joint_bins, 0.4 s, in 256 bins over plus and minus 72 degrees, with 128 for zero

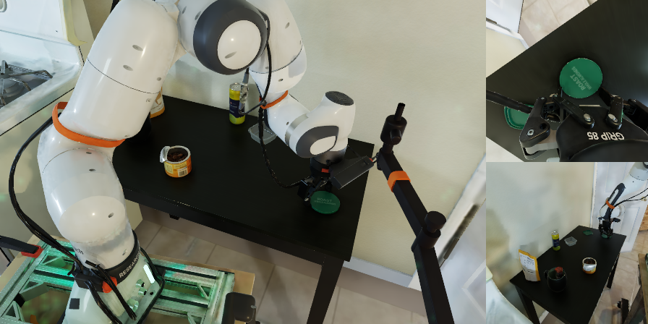R joints -48 34 2 -120 1 154 -98, 395 -420 5, 0 0 -100, -76 66 0, 88. Camera -369 -355 792, 73 15 -66, 21 -98 1

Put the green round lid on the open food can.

128 128 128 128 128 128 128 254
